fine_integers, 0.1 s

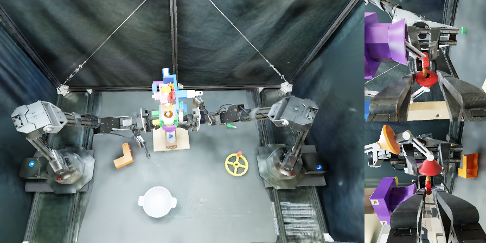R 145 11 183, -10 100 0, -2 0 -100, 7. L 174 29 180, 10 -99 -3, -3 3 -100, 29. Camera -251 -6 1043, 43 -2 -90, -2 -100 2
14533,1079,18263,-15729,-606,898,674,17413,2898,18046,-1441,22196,-21485,2933

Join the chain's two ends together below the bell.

14822,982,18183,-15709,-482,819,0,16187,2654,18277,-1062,22304,-21585,1928
